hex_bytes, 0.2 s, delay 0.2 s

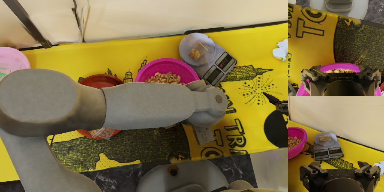R 423 709 254, -44 56 70, 83 -4 55, 102. L 116 803 153, -3 100 8, -94 0 -33, 102. Camera 868, -1 96 29, 100 1 0

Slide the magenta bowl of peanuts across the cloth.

8008008008008008000006A47FF8277F27FA7D5000
